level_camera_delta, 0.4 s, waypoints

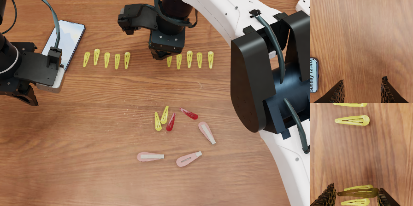R -24 646 454, -24 97 6, 8 -4 100, 44. L -271 601 325, 16 99 -4, -18 -1 -98, 36. Camera 699, -5 90 44, 100 6 0

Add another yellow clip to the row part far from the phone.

R493509501498497504490 L499500500500501500499
